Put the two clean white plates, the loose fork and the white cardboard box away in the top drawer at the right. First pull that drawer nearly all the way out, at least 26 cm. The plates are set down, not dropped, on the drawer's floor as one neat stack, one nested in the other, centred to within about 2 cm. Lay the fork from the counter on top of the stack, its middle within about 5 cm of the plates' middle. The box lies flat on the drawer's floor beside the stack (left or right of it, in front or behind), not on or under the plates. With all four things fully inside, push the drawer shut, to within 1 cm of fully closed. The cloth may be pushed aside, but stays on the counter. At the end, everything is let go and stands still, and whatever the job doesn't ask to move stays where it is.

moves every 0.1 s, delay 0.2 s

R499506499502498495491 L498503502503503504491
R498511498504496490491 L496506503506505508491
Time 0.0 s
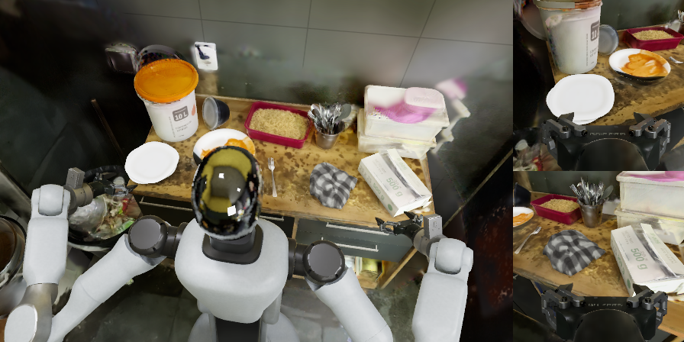C554 R609767402480561577597501524102e585727263 L380765437541558570587497451102e365731297

R496514497504496490493e488492492 L496508502506506509493e499487496
R496514497504497490490e489492492 L496508502506506508489e499486497
R496516496503496489491 L494509503507506509491
R495514496503496490494 L494508503507506509493
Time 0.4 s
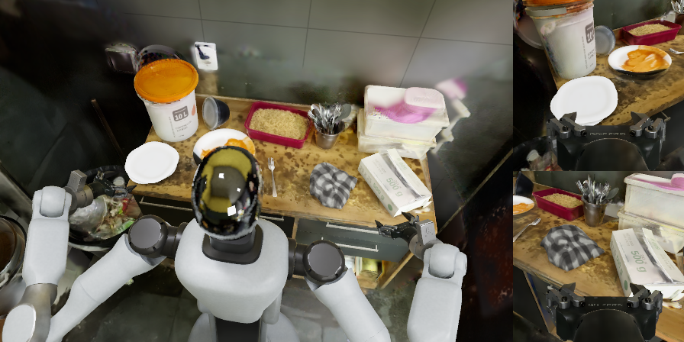C554 R609771402485559579595486528093e582726261 L379766438541556572583511445093e365729296

R495514497504496490490 L495507503506505509489
R496515497504496489491 L495507503507506509490
R496514497504497490493 L495507503507506508493
R496512498504497490490 L494508503506505508489
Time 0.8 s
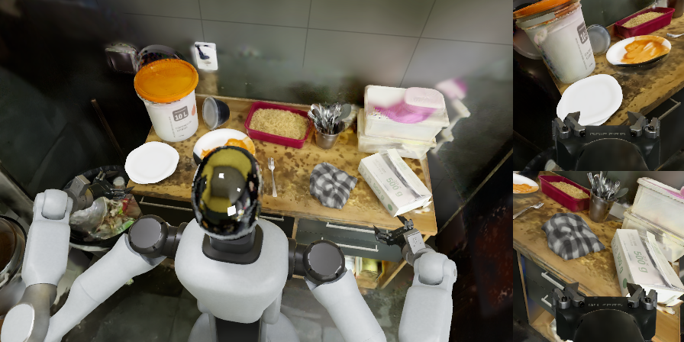C554 R608777401489557582589469533082e577726258 L377769440540554574575527440081e365728296

R495513498504496490491 L494507504507506509490
R495513498504496490494 L495507504507506509493
R496513497505496490490 L494508504507505509489
R496513498505496490491 L495507504507506509491
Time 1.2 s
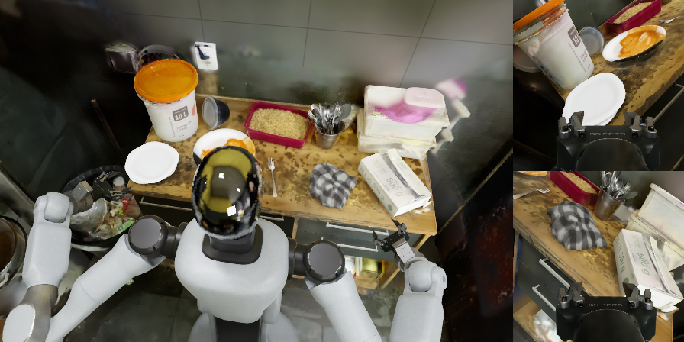C554 R608782400494553584581453535070e573727256 L375772441540552576565543437069e365730296

R498514497504497490493 L495507503507506508493
R498514497504497490490 L494507503507505508489
R497514497504496490491 L494508503507505509490
R497513498504496490494 L495507504506506509493
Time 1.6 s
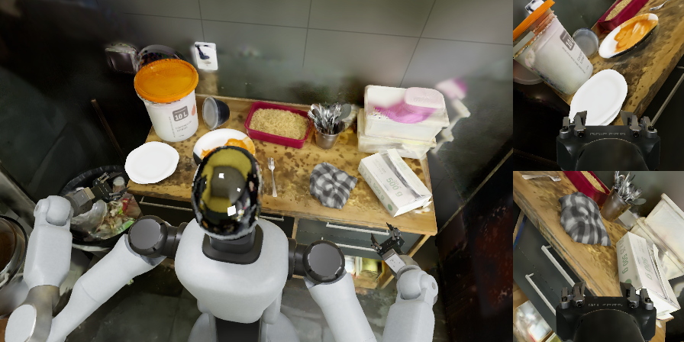C554 R606788399497548588568437537059e568730255 L373775443540548578551559437057e366732297

R498513498505497490490 L495507504506506508489
R498514497505497490491 L495507504507506509490
R498514497504497491493 L495507503507505508493
R498514498504497490490 L496507504507505508490
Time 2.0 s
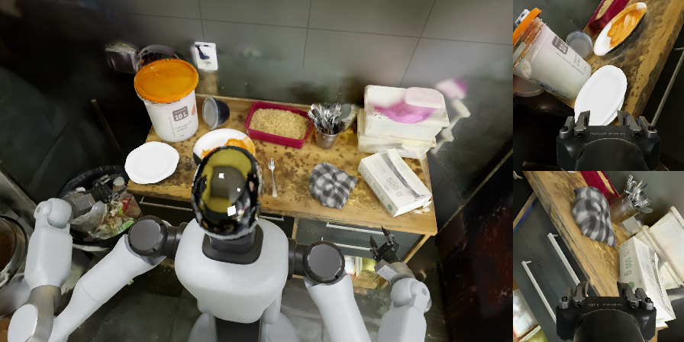C554 R605792398499543590556426536049e564733255 L371777444541547579538569439046e366734297

R498514499504497489491 L496508504507505509491
R499514499504497490494 L497507503506505509494
R499513501504498490495 L499507503506505509500
R500514502503499490500 L500506504506505509500
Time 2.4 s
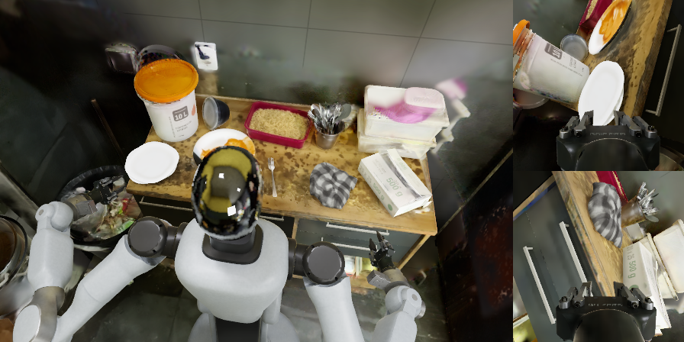C554 R604798397500538592541416535038e559739255 L370780446541544580524579444035e367738298

R499512503503498492500e497510503 L500506503506505507500
R499508502503498494500e503503502 L499505502504503505500
R499509502502499494500 L499506502503502505500
R499509503501499494500 L501504502504503506500
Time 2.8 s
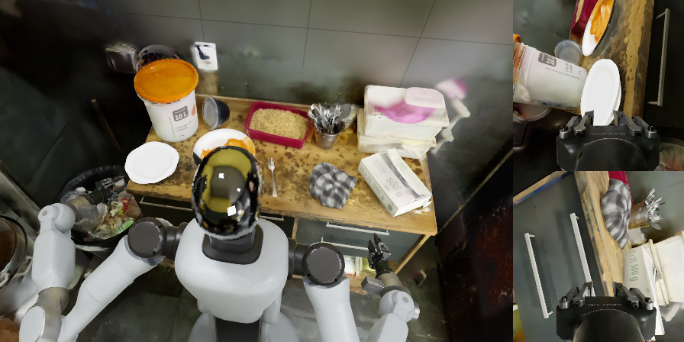C554 R604803398503534594527409532034e556745256 L369783447541542581509586450034e368743299

R500508503501500494500e503503502 L502504502504503505500
R501507503502500495500e506500501 L501504502503502504500e498496500
R499508502501499496500 L501503502502502504500e495491500
R500508502501499496500 L501505500501502504500
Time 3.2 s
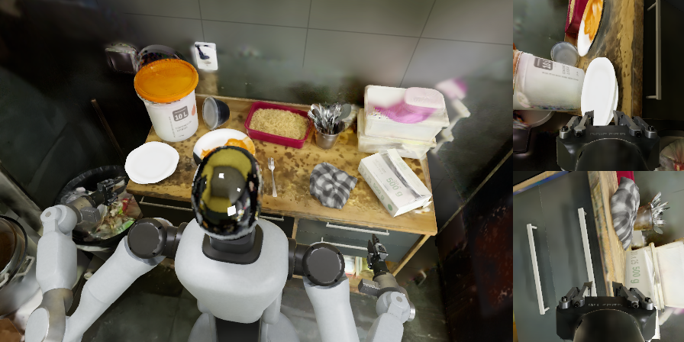C554 R604805399504531595518406530034e556747257 L370783448541541582501589455034e369745300

R500505502501500496500 L501504500501502503500
R500505501501500497500 L500503501502501503494
R500504502501500497500e506498500 L500502501502501503494e495489500
R501505502501500497500e508497501 L502503501502502502500e492483500
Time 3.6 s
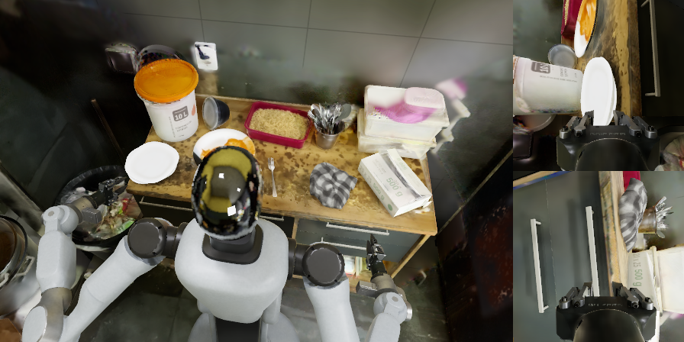C554 R604808400505530595513405529034e557748258 L370785448541542581496590456034e368744300

R499506501500499497500 L501505500501502503500
R500506501500500497500 L500505500501502503500
R500504502501500496500 L501503500502502503500e495489500
R500505502501500496500 L500503501502501503500e493484501
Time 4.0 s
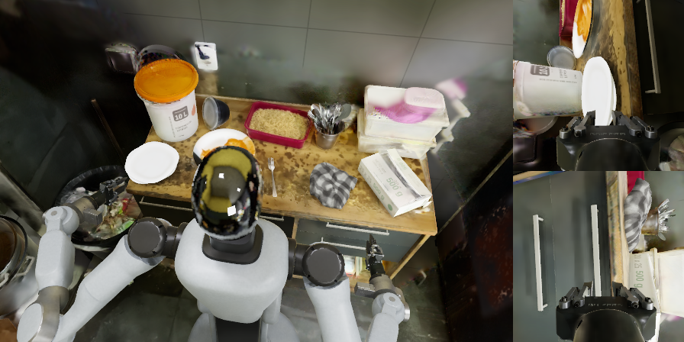C554 R604809401506529596508404528034e558748258 L370786449541541581491591459029e366741300

R501506502501500497500 L500506500501501504500
R501505502501500497500 L501505500501501503500
R501505502501500497500 L501503501502502503500e493486502
R500503501 Le490479503
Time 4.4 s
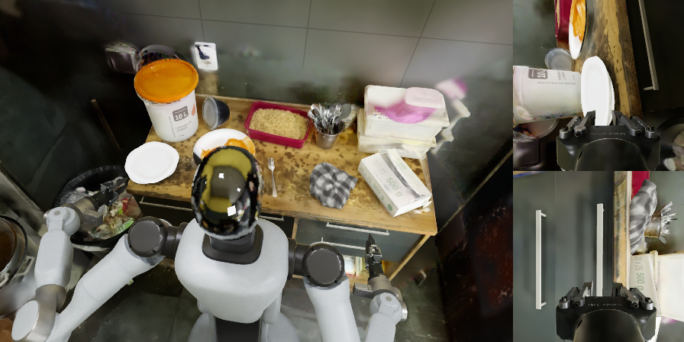C554 R604811402507527596503404527034e558750259 L370787449541541582486591462029e365737300

L500504499
L500503499
hold
hold
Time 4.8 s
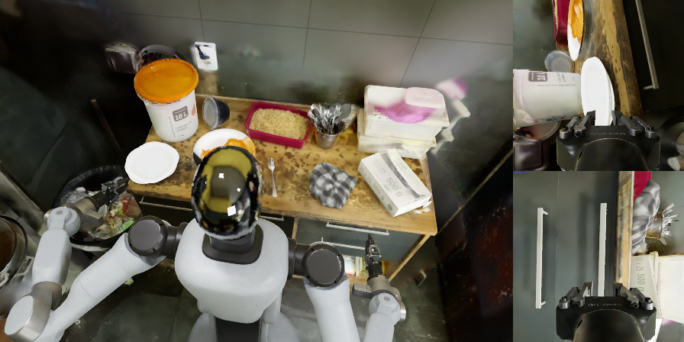C554 R604812402507527596501404527034e558751259 L371787449541540582483592464029e362733301

hold
R501502503 L501505502
R502503506 L503510505
R503504508 L504512507e490491510
R503504508 L504512508e488486512
R503504507 L503514505
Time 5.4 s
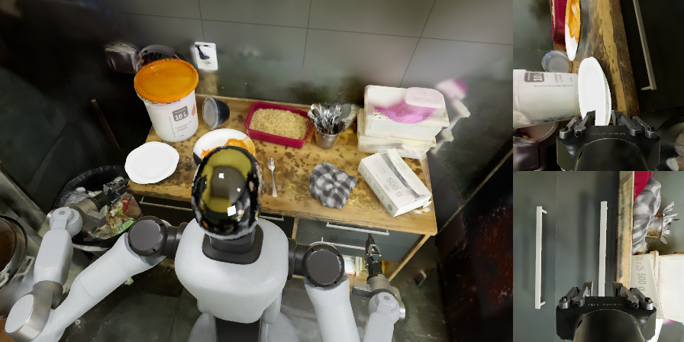C554 R604813403508526596501403526034e558752260 L372789451541540582483592464029e362733302

R502503505 L502511503
R501503506 L502505506
R501503507 L504501510e490489512
R502502507 L505500510e489487513
